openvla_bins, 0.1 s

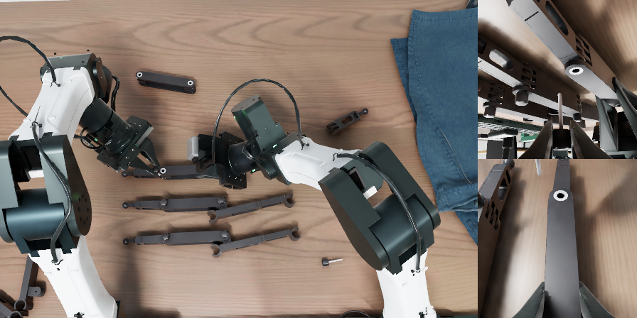R -76 23 929, -79 24 56, -4 -94 34, 19. L -162 16 870, 52 57 63, 56 -79 25, 12. Camera 907, -2 -34 -94

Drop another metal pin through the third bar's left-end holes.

128 128 128 128 128 128 32 128 128 130 129 128 128 24
